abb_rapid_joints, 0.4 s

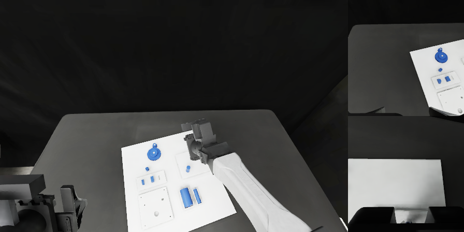R joints 14 133 110 -30 0 0, 542 -112 41, 58 15 -80, 25 -97 0, 9. L joints -1 72 72 -40 0 1, 341 243 228, 76 -2 -65, -3 -100 0, 74. Camera 269 -7 642, 63 -4 -77, -6 -100 1
T_ROB_R: MoveAbsJ [14.2,132.9,109.6,-30.0,-0.2,0.0], vmax, fine, tool0;
T_ROB_R: g_MoveTo 9.2;
T_ROB_L: MoveAbsJ [-1.2,72.1,71.8,-40.4,0.2,0.7], vmax, fine, tool0;
T_ROB_L: g_MoveTo 73.9;

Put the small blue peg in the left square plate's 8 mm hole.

T_ROB_R: MoveAbsJ [14.2,129.4,109.6,-29.9,-0.5,0.1], vmax, fine, tool0;
T_ROB_R: g_MoveTo 0.0;
T_ROB_L: g_MoveTo 73.7;
